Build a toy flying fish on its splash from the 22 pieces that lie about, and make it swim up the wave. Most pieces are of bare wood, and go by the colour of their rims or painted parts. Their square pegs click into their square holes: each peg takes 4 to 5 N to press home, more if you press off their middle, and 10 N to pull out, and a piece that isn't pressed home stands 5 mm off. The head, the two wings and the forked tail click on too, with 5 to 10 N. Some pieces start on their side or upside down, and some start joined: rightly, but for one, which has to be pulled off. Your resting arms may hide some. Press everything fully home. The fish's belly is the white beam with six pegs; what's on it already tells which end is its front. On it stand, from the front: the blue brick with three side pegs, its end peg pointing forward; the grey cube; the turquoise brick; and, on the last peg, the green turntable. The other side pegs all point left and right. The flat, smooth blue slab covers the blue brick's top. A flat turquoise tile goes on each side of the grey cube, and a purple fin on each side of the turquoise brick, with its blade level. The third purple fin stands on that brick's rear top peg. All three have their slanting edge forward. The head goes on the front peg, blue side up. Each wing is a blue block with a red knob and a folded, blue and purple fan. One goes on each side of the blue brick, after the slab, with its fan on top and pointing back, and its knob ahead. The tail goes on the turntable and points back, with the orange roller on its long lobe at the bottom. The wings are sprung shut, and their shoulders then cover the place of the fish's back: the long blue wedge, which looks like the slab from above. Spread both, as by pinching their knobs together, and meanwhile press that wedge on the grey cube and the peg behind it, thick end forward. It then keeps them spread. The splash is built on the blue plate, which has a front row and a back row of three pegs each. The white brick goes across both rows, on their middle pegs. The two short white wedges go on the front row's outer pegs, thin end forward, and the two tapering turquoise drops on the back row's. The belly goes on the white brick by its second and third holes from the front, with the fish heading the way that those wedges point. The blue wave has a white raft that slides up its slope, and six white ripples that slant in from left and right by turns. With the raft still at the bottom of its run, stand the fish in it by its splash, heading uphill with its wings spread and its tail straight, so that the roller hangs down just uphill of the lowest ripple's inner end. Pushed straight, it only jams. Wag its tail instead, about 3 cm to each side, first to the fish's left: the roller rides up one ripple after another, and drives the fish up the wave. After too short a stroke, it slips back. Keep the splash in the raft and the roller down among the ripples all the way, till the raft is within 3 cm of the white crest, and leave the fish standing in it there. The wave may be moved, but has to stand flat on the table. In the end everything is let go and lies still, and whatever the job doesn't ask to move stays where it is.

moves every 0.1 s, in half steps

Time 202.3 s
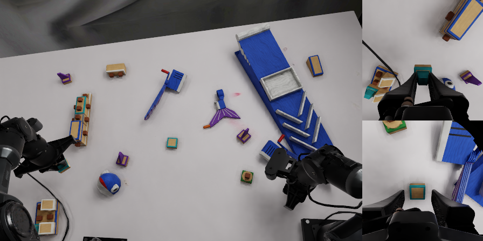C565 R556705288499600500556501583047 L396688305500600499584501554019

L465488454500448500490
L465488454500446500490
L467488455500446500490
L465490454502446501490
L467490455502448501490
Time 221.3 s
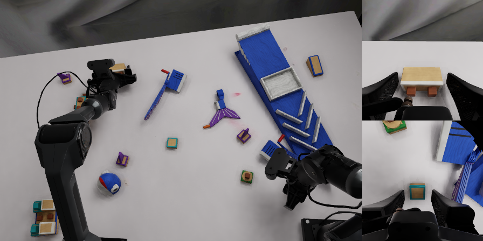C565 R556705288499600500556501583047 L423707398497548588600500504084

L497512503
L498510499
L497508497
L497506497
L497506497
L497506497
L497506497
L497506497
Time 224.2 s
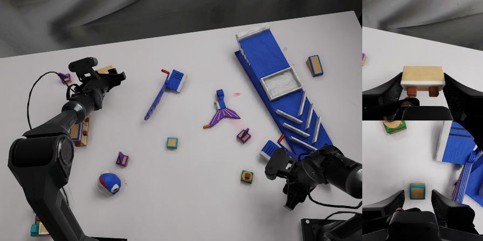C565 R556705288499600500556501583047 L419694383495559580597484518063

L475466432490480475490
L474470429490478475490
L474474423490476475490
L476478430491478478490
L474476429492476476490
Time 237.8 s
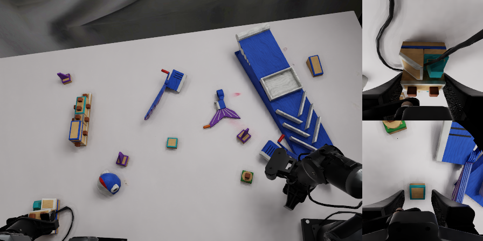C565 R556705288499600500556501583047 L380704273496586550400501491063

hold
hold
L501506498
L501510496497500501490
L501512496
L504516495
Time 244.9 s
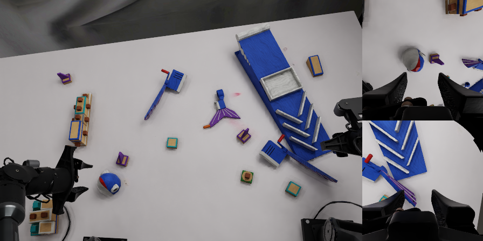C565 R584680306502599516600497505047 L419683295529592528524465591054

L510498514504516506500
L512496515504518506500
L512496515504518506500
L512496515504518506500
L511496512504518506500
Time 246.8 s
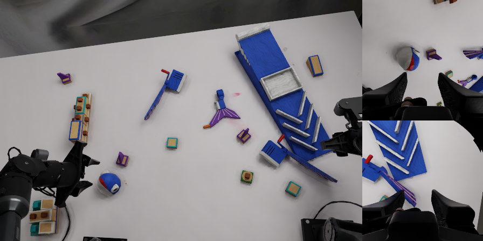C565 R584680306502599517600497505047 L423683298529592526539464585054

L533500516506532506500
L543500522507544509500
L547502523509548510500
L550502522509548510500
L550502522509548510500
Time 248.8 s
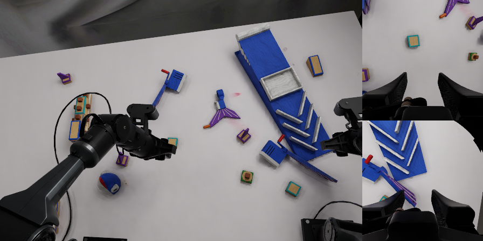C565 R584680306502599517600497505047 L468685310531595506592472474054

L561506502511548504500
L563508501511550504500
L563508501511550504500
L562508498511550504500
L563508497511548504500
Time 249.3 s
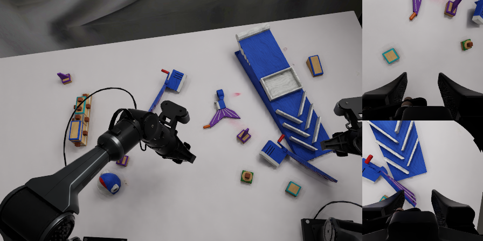C565 R584680306502599517600497505047 L482687310530595502576478439054

L562510492511548504500
L563510490511548504500
L561512490512550502500
L562512488512550502500
L562514486510550501500
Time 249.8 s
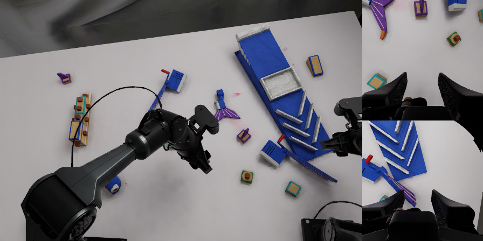C565 R584680306502599517600497505047 L496690308528596499551484415054

L562514486510550501500
L561516483510550501500
L560516481510548501500
L559518478510548501500
L557518478510550501500
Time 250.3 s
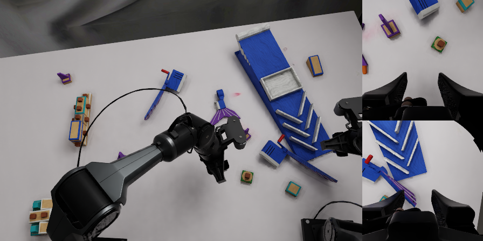C565 R584680306502599517600497505047 L509694304527596497519491402054

L557520476510550501500
L553520476510546501500
L534514480506534502500
L527512482506528502500
L524510485504524501500
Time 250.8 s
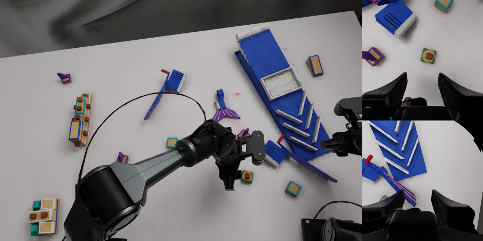C565 R584680306502599517600497505047 L519698301526596495493497400054

L522510485504524501500
L518508485504520501500
L513506488502518501500
L507502492502512501500
L508502494502510501500
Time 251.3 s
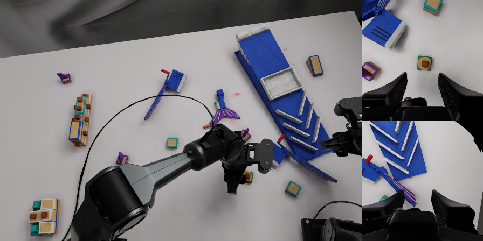C565 R584680306502599517600497505047 L522700299525597495481500402054

L511502493502510501500
L512504489502512501500
L510504491500512500500
L505502493499508502500
hold
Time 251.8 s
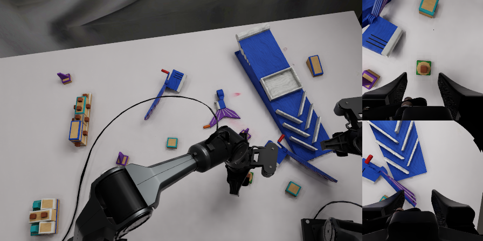C565 R584680306502599517600497505047 L525701298525597495475501403054

L499498496
L497498497
L497498497
L497498497
L497498497
L497498497
L495498496
L497500497
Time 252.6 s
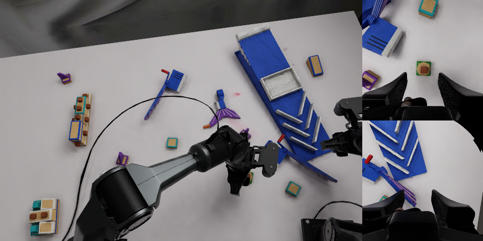C565 R584680306502599517600497505047 L525701298525597494475501403054

hold
hold
L501506496498504499500
L505516493497508501500
L507524492497506501500
L510528491
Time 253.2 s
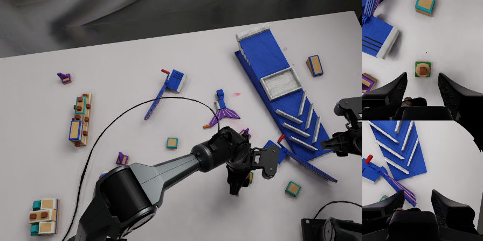C565 R584680306502599517600497505047 L525704297523597493471500404054

L509520493
L510516497
L511516500
L511516500
L509510499
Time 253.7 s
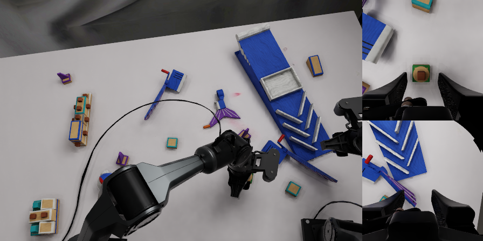C565 R584680306502599517600497505047 L525708296522597492471499404054

L509510499
L510512497
L510512497
L507512498
L505506498
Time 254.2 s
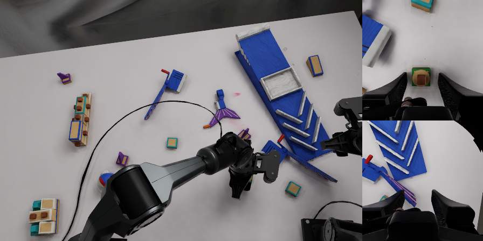C565 R584680306502599517600497505047 L526710296522597492471499404054

L504502499
L504502499
L504502499
L504500499
L504500499
L504500499
L504500499
L504500499
L504500499
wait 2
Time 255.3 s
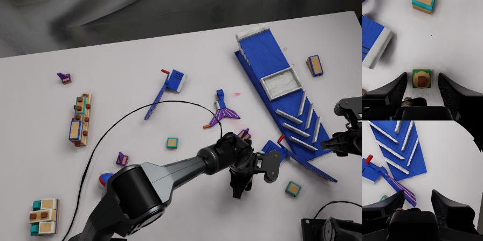C565 R584680306502599517600497505047 L527710296523597492471499404054

hold
hold
hold
L498500499500500500460
L498500499500500500460
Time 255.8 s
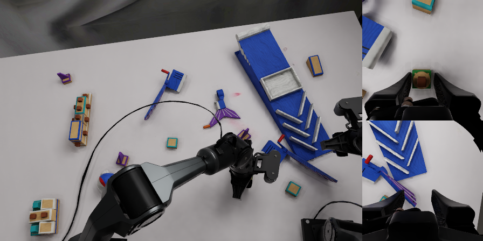C565 R584680306502599517600497505047 L527711296524597492471499404039

L498500499500500500461
L500500500500500500470
L500500500500500500470
L500498500500500500470
L498484499
L498470499
L498456499
L500444500
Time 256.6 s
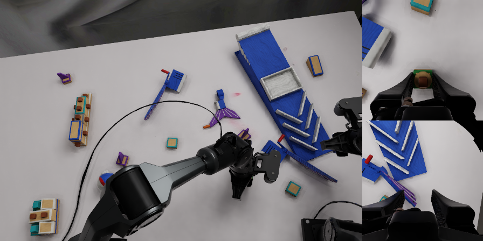C565 R584680306502599517600497505047 L527709295523597491471498404031

L482440515501492498490
L462442529503484499490
L442448539502476501490
L428454549501470503490
L421456551501468503490
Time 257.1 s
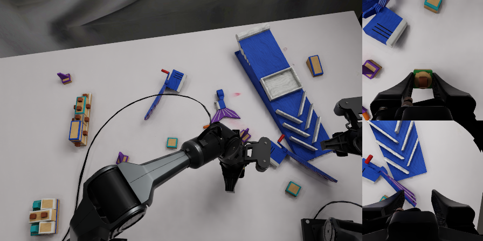C565 R584680306502599517600497505047 L521700300525597494480499402031

L442466537501476503490
L441468534500476500490
L434468538500474500490
L426466542499470502490
L443472535501476503490
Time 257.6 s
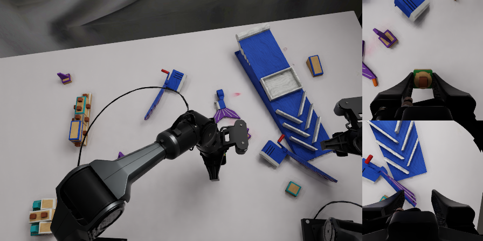C565 R584680306502599517600497505047 L507694308526597499500499400031

L441474536501476503490
L431474539501472503490
L422472542499468502490
L439478536499476502490
L439480534501476503490
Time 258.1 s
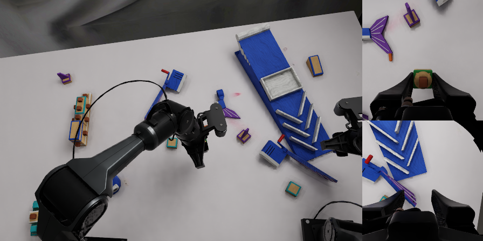C565 R584680306502599517600497505047 L496691315525597503517499401031

L432480537501474503490
L422478542501468503490
L439480534502476501490
L437482533502476501490
L430484535499474502490
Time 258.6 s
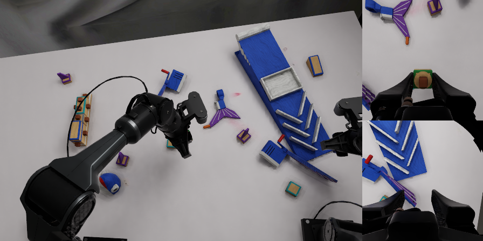C565 R584680306502599517600497505047 L484689322524597507534499406031

L422484540499470502490
L414482546501466503490
L413482548501464503490
L414482546501466503490
L414482546501466503490
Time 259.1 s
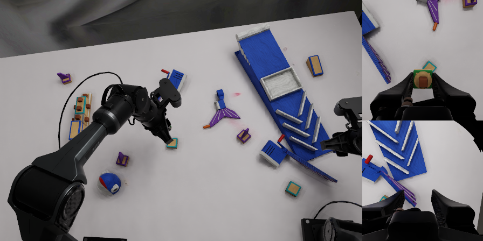C565 R584680306502599517600497505047 L470688330521597511552499415031

L415480549502466501490
L417480549502466501490
L415482549501466503490
L415486549499466502490
L416492547499464502490
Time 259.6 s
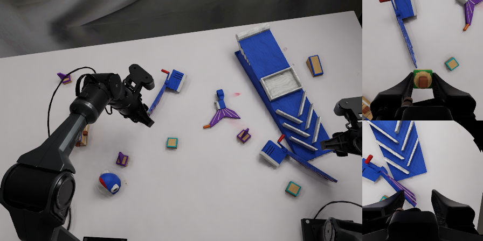C565 R584680306502599517600497505047 L453685341518597518572499431031

L414494546499464502490
L414494546499464504490
L414494546499466504490
L415496544499466502490
L413498543499466502490
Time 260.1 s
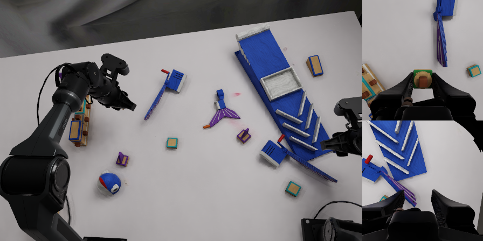C565 R584680306502599517600497505047 L437684351513597521586500449031

L413500543497466501490
L413502543497464501490
L413504543499464502490
L415504544499464504490
L413508543499466504490
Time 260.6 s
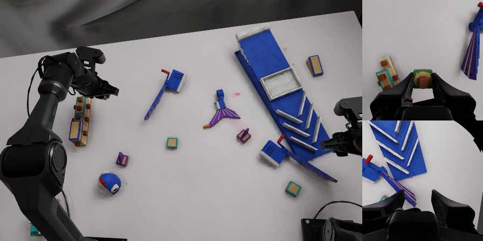C565 R584680306502599517600497505047 L423686360508597523595500468031

L413512542499466502490
L414514540499466502490
L438508527497474501490
L443510522497478501490
L447510519499478502490
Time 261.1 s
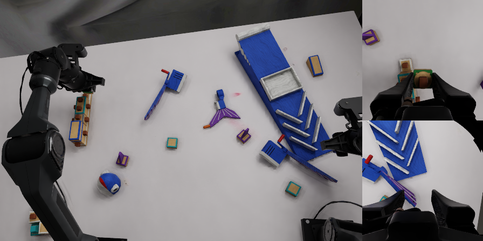C565 R584680306502599517600497505047 L408690368503597524599500489031

L448512520499480502490
L451512519499480502490
L457508514499484504490
L461504509499486504490
L468502508499488502490
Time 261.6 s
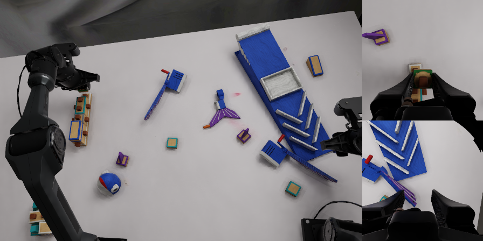C565 R584680306502599517600497505047 L402693372501597524600500498031

L473504505499490502490
L478508503499492502490
L481510500499494502490
L482510502
L482506502
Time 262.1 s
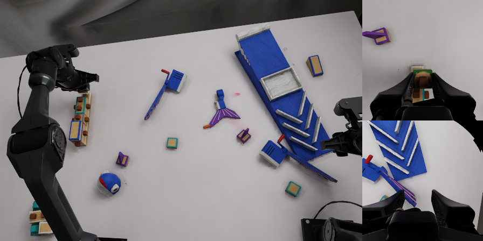C565 R584680306502599517600497505047 L401696373500597523600499500031

L485502501
L485498501
L485498499
L485498499
L485498499
L485498499
L485498499
L485498499
L487498500
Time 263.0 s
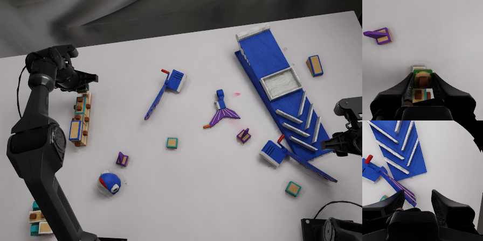C565 R584680306502599517600497505047 L399696373500597524600500501030

L492498499
L497498501
hold
hold
L494506498
L491514497
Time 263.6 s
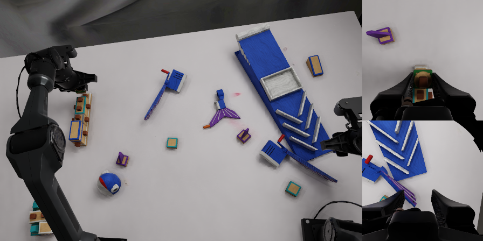C565 R584680306502599517600497505047 L399696373499597524600500502030

L492514497502500501490
L495514496
L499512497
L501510498
L501508496
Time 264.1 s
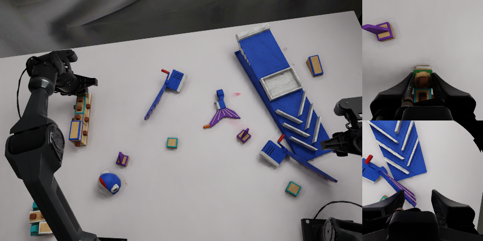C565 R584680306502599517600497505047 L398700372499597524600500503030

L501508496
L501510498
L500510500
L500504500
hold
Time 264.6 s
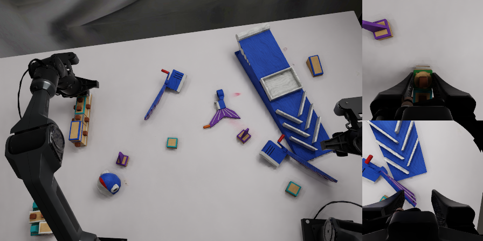C565 R584680306502599517600497505047 L398703371499597524600501503030

hold
hold
L501502498501504498490
L501506496
L501508498
L503508499
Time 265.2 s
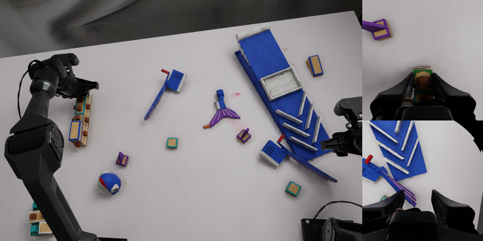C565 R584680306502599517600497505047 L397704371499597525600501502030

L503508499
L503510497
L503510497
L504510495
L504510495
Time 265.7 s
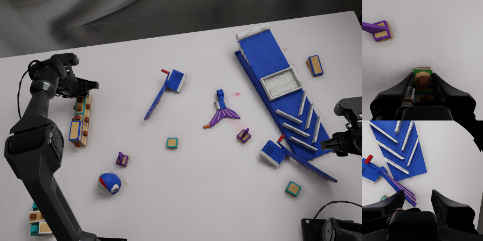C565 R584680306502599517600497505047 L397704372499597526600501502030

L504510495
L504510495
L504510495
L504510495
L504510495
L504510495
L504510495
L504508495
L504508495
L502508494
L505504493
L505498493
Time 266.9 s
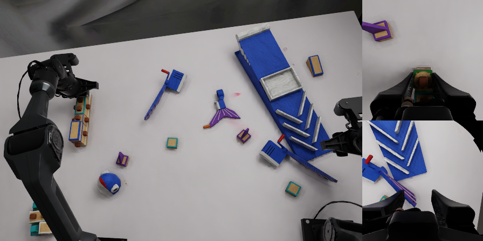C565 R584680306502599517600497505047 L397704372499596526600500502030

L505500491
L505500491
L505502491
L505504491
L505506491
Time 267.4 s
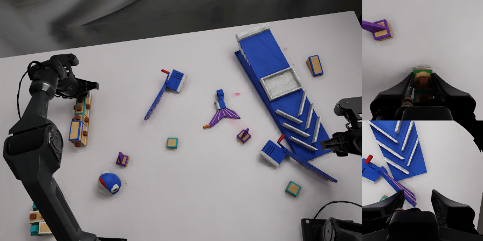C565 R584680306502599517600497505047 L397704371499596526600500502030

L505508493
L503508492
L502510494
L502508494
L502508494
L502508494
L504508495
L504508495
L502508494
L502508494
L502508494
L502508494
L502508494
L502508494
L502508494
L502508494
L505500493
L505490493
L506490494
L506488494
L508492496
L508494494
L508496494
L508500496
L508500496
L506502496
L506502496
L506502496
L506502494
L506502494
L506502494
L506502496
L506502496
L506502496
L506502496
L506502496
L506502496
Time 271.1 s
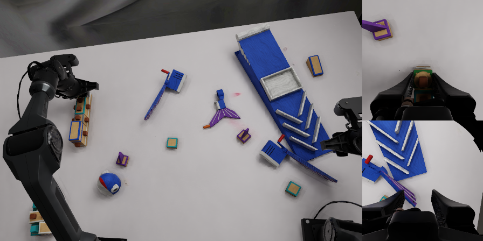C565 R584680306502599517600497505047 L397704371499596527600500502030

L506502496
L505502498
L505502498
L506494496
L506488496
L505490498496500499490
L504490499494500500490
L501490503
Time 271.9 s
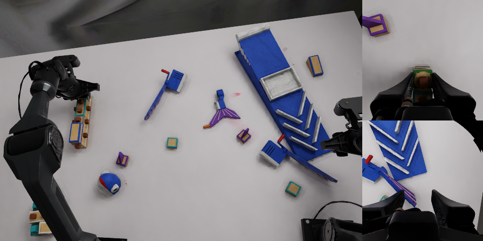C565 R584680306502599517600497505047 L399705369500597522600499502030

L497488508
L495480513
L495478515506500502490
L495480513506500502490
L495480513506500502490
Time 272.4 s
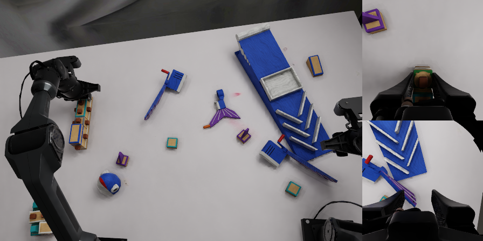C565 R584680306502599517600497505047 L399705369501598521600499502030

L493480514508500503490
L493480514508500503490
L493480514508500503490
L493480513506500502490
L493480513506500502490
L493480513506500502490
L495480513508500503490
L495482513508500503490
L493482513506500502490
L493482513506500502490
L494482511506500502490
L495482513508500503490
L495482513508500503490
L493482513506500502490
L493482513506500502490
L494486511506500502490
L495490509506500502490
L495494507506500502490
L496498505
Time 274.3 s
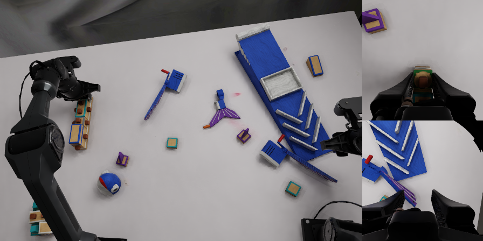C565 R584680306502599517600497505047 L399705369501598521600499502030

L496502505
L497506503
L497508501501502503490
L497512501
L498516499
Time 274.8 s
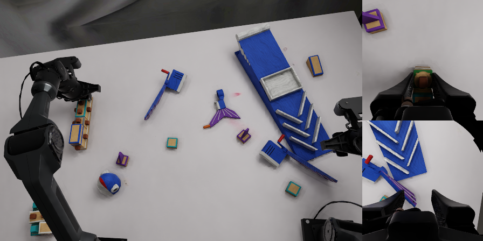C565 R584680306502599517600497505047 L399705369500598522600499502030

L499520497
L499522496
L500524494
L500526494
L501526492497502501490
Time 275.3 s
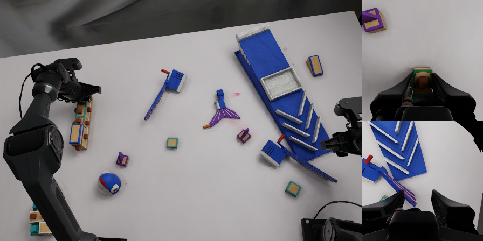C565 R584680306502599517600497505047 L399706369500597523600500502031

L499526491
L500526494
L500526494
L500526494
L498526493
L500526494
L500526494
L498526493
L500526494
L500526494
L498526493
L498526493
L500526494
L500518494
L499510496498502499490
L498502499
L497494503502502501490
L497496503502502501516
L497496503502502501516
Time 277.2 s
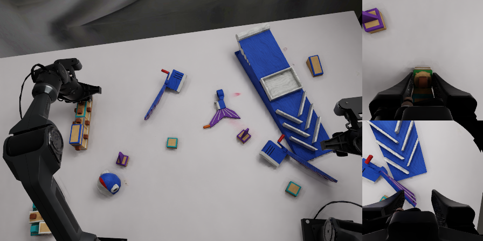C565 R584680306502599517600497505047 L399707368500597523600500502038

L497496503502502501512
L497492508
L496488511
L496488511
L496470505
L496452501
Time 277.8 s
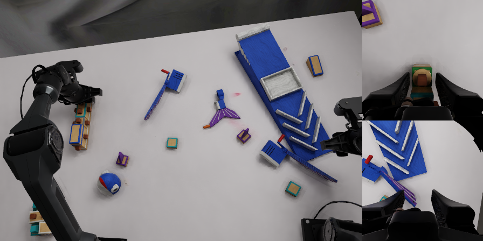C565 R584680306502599517600497505047 L399708367500598521600499501045

L496436499
L494422500508500503500
L486412504512496502508
L478406507516492503508
L457408527525484507505
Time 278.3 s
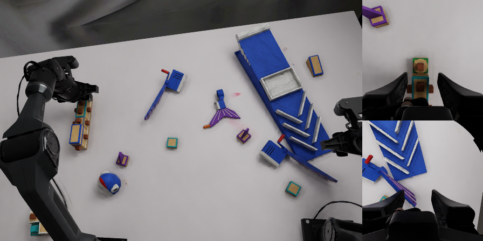C565 R584680306502599517600497505047 L400698365501598522600499502052

L439412546532476507500
L440428545530478506500
L436450556532476507500
L432472567533476507500
L433482570531476509500
